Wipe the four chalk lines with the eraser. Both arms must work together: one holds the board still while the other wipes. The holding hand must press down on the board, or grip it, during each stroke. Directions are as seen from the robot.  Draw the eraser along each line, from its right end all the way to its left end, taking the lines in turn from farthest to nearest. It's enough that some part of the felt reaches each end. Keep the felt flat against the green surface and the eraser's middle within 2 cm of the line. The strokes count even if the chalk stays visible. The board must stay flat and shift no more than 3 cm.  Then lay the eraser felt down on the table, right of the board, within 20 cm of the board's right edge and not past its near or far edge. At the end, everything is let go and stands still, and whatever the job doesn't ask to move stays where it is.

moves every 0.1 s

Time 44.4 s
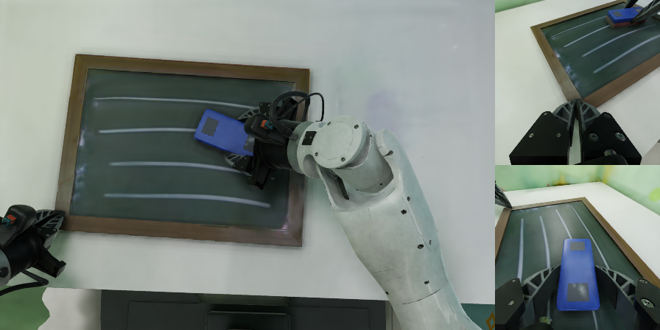C579 R496736309435571527539500592057e569698220 L426737278533581548582501442000e429682172

R475500504 L499503497
R473500504 L500503497
R472500503 L500503497
R471500502 L499503497
R471499502 L499503497
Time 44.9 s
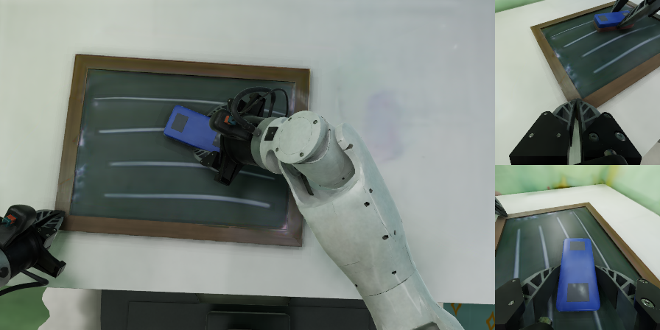C579 R482736311435571527539500592057e560699225 L426737278533581548582501442000e429682172

R471499502 L500503497
R471499502 L500503497
R471499501 L499503497
R471499500e474500502 L499503497
R471499500e473500501 L500503497
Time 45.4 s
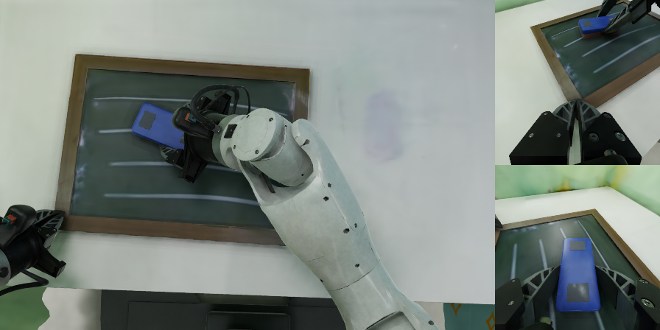C579 R469736312436571528539499592057e550699228 L426737278533581548582501442000e429682172

R470499499 L500503497
R473499499 L499503497
R483499500 L499503497
R486499500 L500503497
R487499501 L500503497
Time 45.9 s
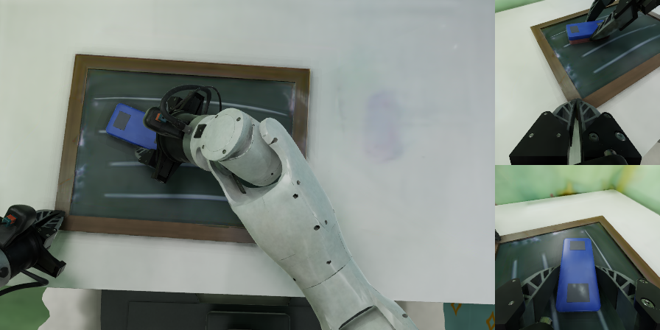C579 R460737312435571527539500592057e543699229 L426737278533581548582501442000e429682172

R487499500 L499503497
R489499501 L499503497
R491499501e488499498 L500503497
R492499501e488499497 L500503497
R492499499 L499503497
